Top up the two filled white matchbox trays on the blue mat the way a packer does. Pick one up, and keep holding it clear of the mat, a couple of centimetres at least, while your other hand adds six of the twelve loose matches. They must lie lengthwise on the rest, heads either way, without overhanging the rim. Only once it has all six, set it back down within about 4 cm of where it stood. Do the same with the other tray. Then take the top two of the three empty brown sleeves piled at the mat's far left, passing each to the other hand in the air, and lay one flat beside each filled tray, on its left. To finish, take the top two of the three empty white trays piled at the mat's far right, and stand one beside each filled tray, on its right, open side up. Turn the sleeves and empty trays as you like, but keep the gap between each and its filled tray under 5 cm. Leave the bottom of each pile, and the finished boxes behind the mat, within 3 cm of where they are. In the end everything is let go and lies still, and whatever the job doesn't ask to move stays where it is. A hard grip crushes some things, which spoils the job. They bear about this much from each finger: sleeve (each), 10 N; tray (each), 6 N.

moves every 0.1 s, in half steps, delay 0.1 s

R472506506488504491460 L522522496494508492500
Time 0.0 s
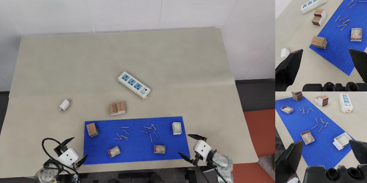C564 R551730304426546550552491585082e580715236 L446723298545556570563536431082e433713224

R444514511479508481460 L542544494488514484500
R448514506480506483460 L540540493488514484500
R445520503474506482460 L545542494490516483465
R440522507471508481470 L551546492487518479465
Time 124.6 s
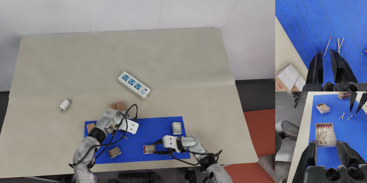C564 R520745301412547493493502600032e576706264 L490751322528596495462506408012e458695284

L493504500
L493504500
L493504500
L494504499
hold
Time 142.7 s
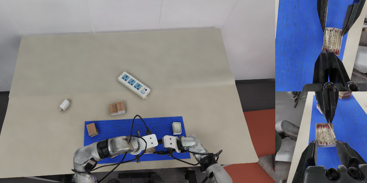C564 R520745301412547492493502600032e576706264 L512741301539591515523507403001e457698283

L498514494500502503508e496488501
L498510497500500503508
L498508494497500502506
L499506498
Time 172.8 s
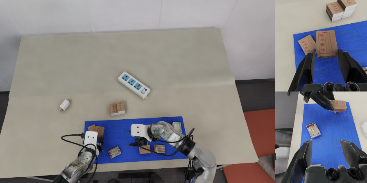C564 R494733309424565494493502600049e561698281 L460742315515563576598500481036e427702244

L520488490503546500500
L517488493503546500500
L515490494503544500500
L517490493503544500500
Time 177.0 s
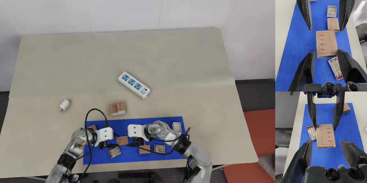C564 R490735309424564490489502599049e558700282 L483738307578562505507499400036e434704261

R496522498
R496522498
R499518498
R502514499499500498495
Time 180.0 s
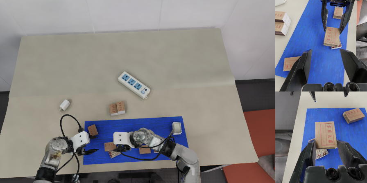C564 R475743303424564490489502599036e547705283 L459733302574563523532497405049e427693247

R444532481502506499500 L441478491503474498500
R463530490500506497500 L448480494505476496500
R478522494 L450482497506478498500
R484518495 L455486496504480499500
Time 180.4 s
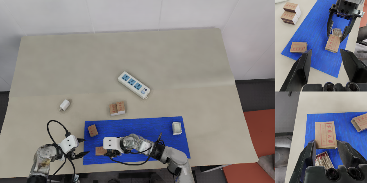C564 R466748299424565492492503600036e539708282 L450730299570563534545497411049e426686242

R486514495 L463486500504482499500e502482489
R486512495 L468490501502486499500e501488492
R490510497 L472490503503488500500
R492512496502502499500 L482492503503492500500
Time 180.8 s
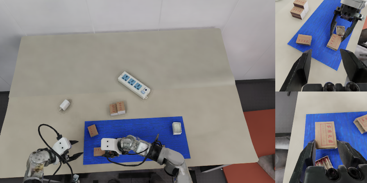C564 R463750299424565493492502600036e537709281 L444728299567562541554498416049e426682240

R492516496 L488502497
R491516494 L493500500
R494512495 L492504499
R498510497 L492506496
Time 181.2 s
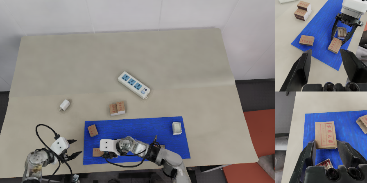C564 R462752298424565494494502600036e535710280 L443727299567561543555499417049e427680241

R498512497 L492508496
R498510497500498500514 L493506498
R498506497500498500514 L496502501
R499502496500498500508 L496504498
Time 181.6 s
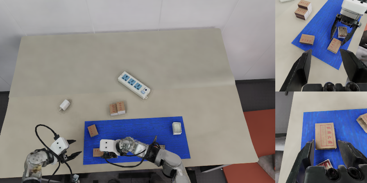C564 R462753299424565495495502600045e535711280 L443728299566561543556499417049e427680241

R498500494 L498504497
R498500494 L500502497
R498502494 L500502497
R498502494
R499500496
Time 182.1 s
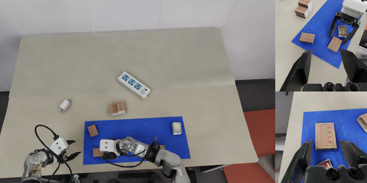C564 R462754298424565494494502600049e535711280 L442728299565562543556498417049e427680241

hold
hold
hold
hold
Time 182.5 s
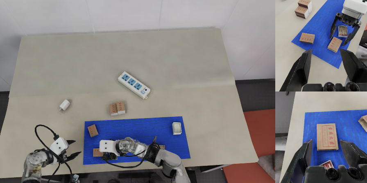C564 R462753298424565494493502600049e535711280 L442728299565562543556498417049e427680241

R511476505500504500500
R520450507500508500500
R542434514497524500500
R555432511494536499500
R569446513493542498500
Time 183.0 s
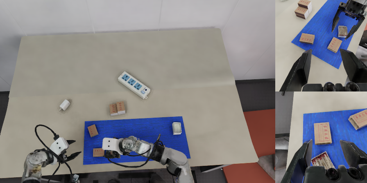C564 R467747300425566501502501600049e541709281 L442728299566562543556498417049e427680241

R570454511493542498500
R550468510494530499500
R553472511494530499500
R563476518496534498500
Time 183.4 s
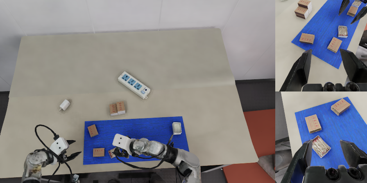C564 R479741302429568515524504597049e551709280 L442728299566562543556498417049e427680241

R556480516496530498500
R556480516497530500500
R566482519496536498500
R556486516496528498500e522516479
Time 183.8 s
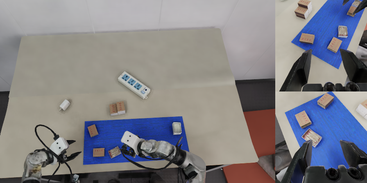C564 R489738305434570528543505590049e556711277 L442728299566562543556498417049e427680241

R556486516496530498500e520516480
R568488522498536497500
R559490516498530497500
R559490516497530500500
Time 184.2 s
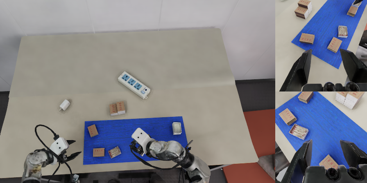C564 R500737308443572539560505580049e561713274 L442728299566562543556498417049e427680241

R567494517496534498500
R559496516496528498500
R558494515496530498500
R569496519496534498500e533490481
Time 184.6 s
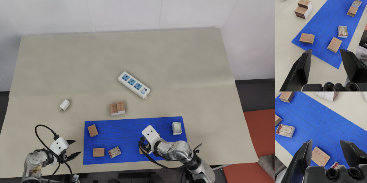C564 R511736311451574547573505568049e565714270 L442728299566562543556498417049e427680241

R559498513496530498500e531490482
R560498518497532500500
R563502518496536501500
R559502516497530500500
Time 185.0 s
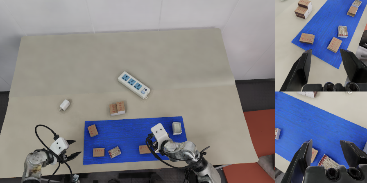C564 R521737314463575554585504553049e569713267 L442728299566562543556498417049e427680241

R560500518497532500500
R570502521496536498500
R560504518496532498500
R557504517497530500500
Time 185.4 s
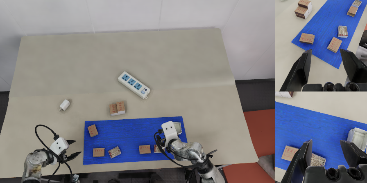C564 R532738317475577559593503535049e572712264 L442728299566562543556498417049e427680241

R556506516497530500500
R559508516496530498500e500508490
R541504512497522500500e496510495
R534506510499518498500
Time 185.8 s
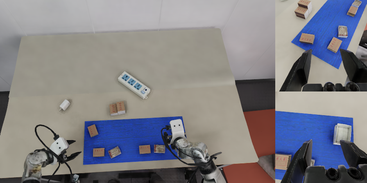C564 R541739319485578560598503520049e573713262 L442728299566562543556498417049e427680241

R534510510499518496500
R532512509498516497500
R528510507499516498500
R525508507499514498500
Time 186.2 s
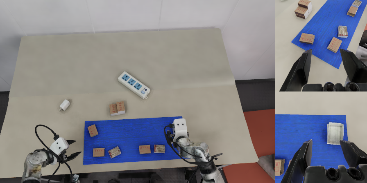C564 R545741320491579560599502512049e573714262 L442728299566562543556498417049e427680241

R522506506502512499500
R522506506500512497500e492512496
R522508506500512500500e490514497
R518506504499508498500
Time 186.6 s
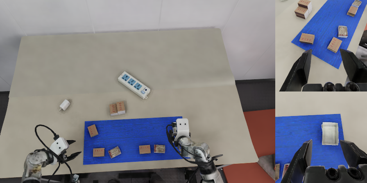C564 R547742321495579561600502505049e572715261 L442728299566562543556498417049e427680241

R518502501500506497500
R508500501
R506500501
hold
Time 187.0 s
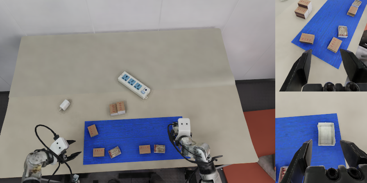C564 R549743321497579561600502502049e571716261 L442728299566562543556498417049e427680241

hold
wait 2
R503508508499504498500
R504516512
R502520516500506500500
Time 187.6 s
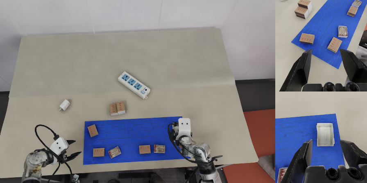C564 R550743322499579561600501501049e571716261 L442728299566562543556498417049e427680241

R501518514
R498514511500504500500
R500514510
R496514508
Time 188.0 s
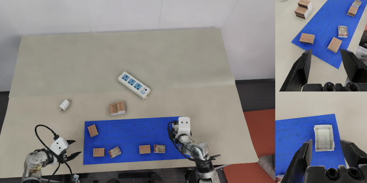C564 R551746324501580561600501498049e570717262 L442728299566562543556498417049e427680241

R499514508
R496510505500500500495
R498506504500500500495
R495502504501498502495
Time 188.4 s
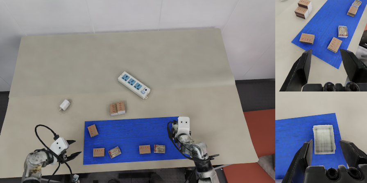C564 R551749325501580560600501497046e569717262 L442728299566562543556498417049e427680241

R497502502500498500495
R498500501500498500495
R500500500500500500495
R498500501500500500495
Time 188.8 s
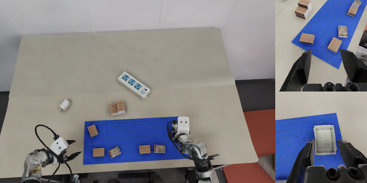C564 R550749325501580560600501497040e569717262 L442728299566562543556498417049e427680241

R498500501500500500495
R498500501500500500495
R499500498500500500495
R500500500500500500495
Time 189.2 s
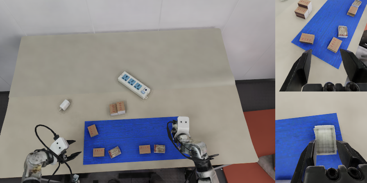C564 R550749325501580560600501498033e569717262 L442728299566562543556498417049e427680241

R497500500
hold
hold
R489484495500494500495
R480468490500490500509
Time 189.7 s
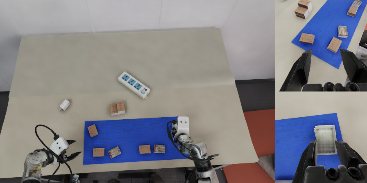C564 R550749325501580561600501498031e569717262 L442728299566562543556498417049e427680241

R461466481500474503500
R455472476500462503500
R450482472500454500500
R446490470499452498500
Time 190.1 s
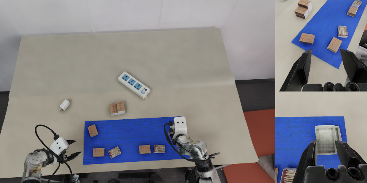C564 R545744323492579561599501513031e570716263 L442728299566562543556498417049e427680241

R446496470497452500500
R449500471499454498500
R453502473499456498500
R450504472500454497500
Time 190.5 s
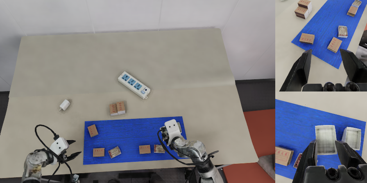C564 R534742318474579555591502540031e571713264 L442728299566562543556498417049e427680241

R451506474500454497500
R453508473500454497500
R452508476499456498500e503478515
R452510476499456498500
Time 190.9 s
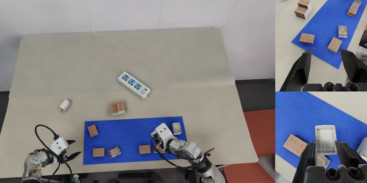C564 R525743313460579546576502564031e572711266 L442728299566562543556498417049e427680241

R451512474499456498500
R451514474499456498500
R453514477502456499500
R453516477502456499500
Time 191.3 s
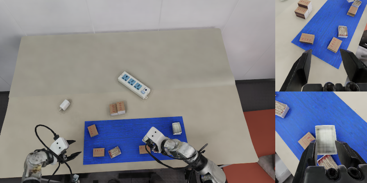C564 R516744309449579533556502583031e571708269 L442728299566562543556498417049e427680241

R451518477500456500500
R451518477499456498500
R452520478499456498500
R456522480502458499500
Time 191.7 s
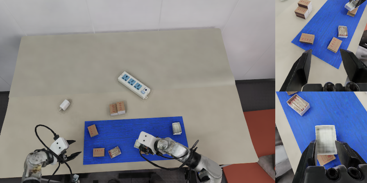C564 R506746305441579517531502595031e568706273 L442728299566562543556498417049e427680241

R472516489502472499500
R478516491502476499500
R479514495500478500500
R476514495500478500500
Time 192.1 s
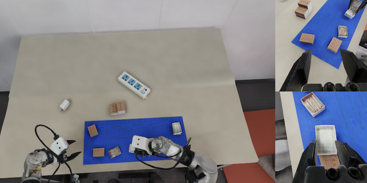C564 R500749301439579506512502599031e564706276 L442728299566562543556498417049e427680241

R483510497502484499500
R489510498502490499500
R490510500
R488512501
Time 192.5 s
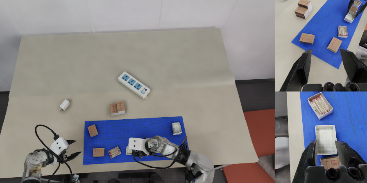C564 R497751300439580500502502600031e561706278 L442728299566562543556498417049e427680241

R491508502
R495508504
R498510504
R498508504501502502515
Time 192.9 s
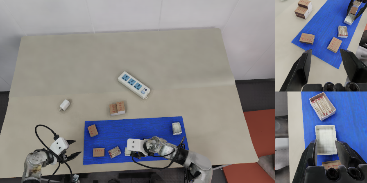C564 R496753299439580499501503600031e560707278 L442728299566562543556498417049e427680241

R499504506501502502515
R499500506501502502509
R501500504
hold
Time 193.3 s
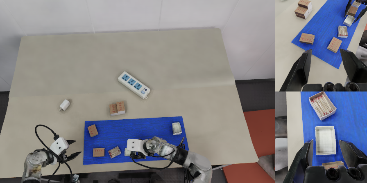C564 R496754299439579499502503600045e560708277 L442728299566562543556498417049e427680241

R501500504
R501498504
R501498504
hold
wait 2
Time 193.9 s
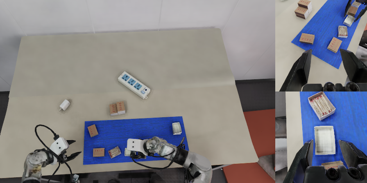C564 R496754300439579499502502600045e561708277 L442728299566562543556498417049e427680241

hold
R508478504500502500500
R518456507500506500500
R530448510499520498500
R536454508497534500500
R544464512498542501500
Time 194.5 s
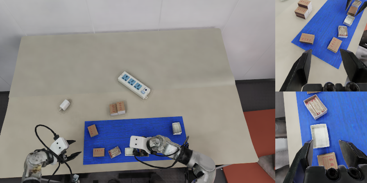C564 R500748302440580506510500599045e564705277 L442728299566562543556498417049e427680241

R548472512497544502500
R550478518498544501500
R550480518498544501500
R551484519498544501500
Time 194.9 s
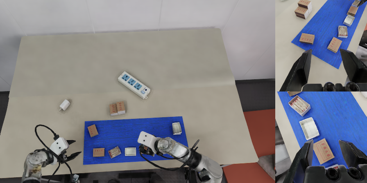C564 R509744306443579522537501593045e569706273 L442728299566562543556498417049e427680241

R553486518498546501500
R554488520498546501500
R553490518498544501500
R554494520497544500500
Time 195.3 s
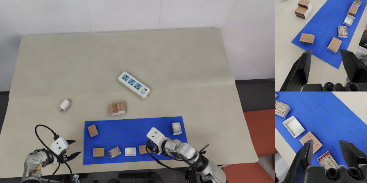C564 R519742309451579537561501579045e572708268 L442728299566562543556498417049e427680241

R554494520498544501500
R554498520498544501500
R553500518498544501500
R551500519498544501500
